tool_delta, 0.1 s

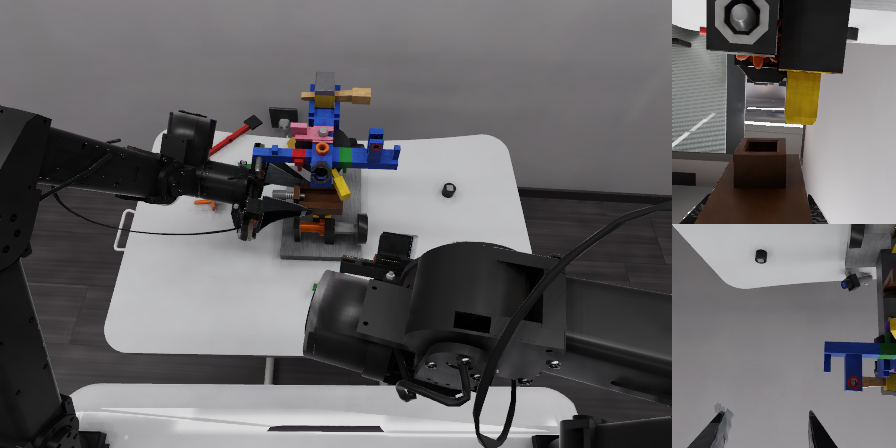R 116 404 198, 22 64 73, -97 9 22, 38. L -32 561 353, 96 27 -4, 2 6 100, 46. Camera 700, 3 88 48, 100 -3 0

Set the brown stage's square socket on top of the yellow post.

R501496502502502505501 L501508500500499502455
